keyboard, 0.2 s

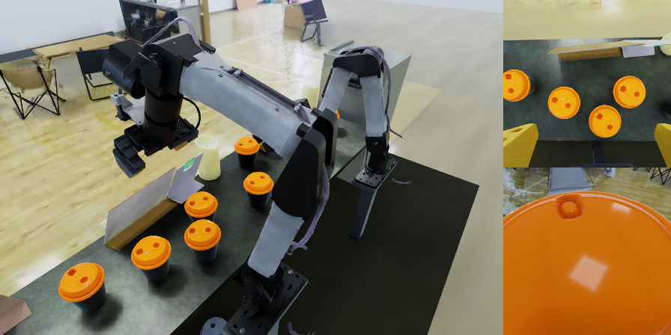R 46 626 990, -87 46 19, 21 0 98, 71. L -192 354 497, -33 89 31, 64 -3 77, 94. Camera 663, 0 61 79, 100 0 0

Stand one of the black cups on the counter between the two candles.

R> f2 x2
